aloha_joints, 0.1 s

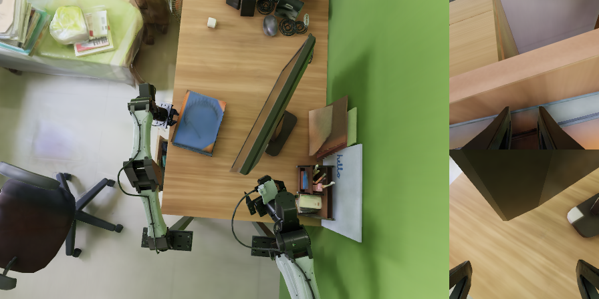R joints 17 53 49 -45 -15 -10, 243 -114 205, 54 42 -73, 55 -83 -7, 98. L joints 10 154 139 -74 28 -66, 521 242 21, 10 -45 -89, 96 -20 22, 27. Camera 255 9 1111, 13 1 -99, 7 -100 0
[0.178, 2.683, 2.434, -1.296, 0.481, -1.147, 0.27, 0.291, 0.924, 0.858, -0.781, -0.255, -0.174, 0.99]

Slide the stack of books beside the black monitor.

[0.178, 2.665, 2.413, -1.283, 0.484, -1.147, 0.27, 0.291, 0.924, 0.858, -0.781, -0.255, -0.174, 1.00]
